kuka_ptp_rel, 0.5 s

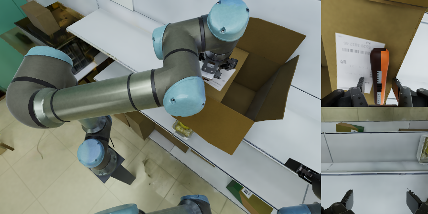R joints 45 -127 110 -96 -70 -40, 376 -366 635, 48 0 -88, 1 100 1, 87. L joints 38 -92 75 -88 -64 -59, 519 56 716, 49 10 -87, -20 98 1, 51. Camera 51 -58 1172, 39 30 -87, 61 -79 0

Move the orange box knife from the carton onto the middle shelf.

L: PTP_REL {A1 0.12, A2 0.02, A3 0.30, A4 -0.39, A5 -0.03, A6 0.13}
L: GRIP(50.2)
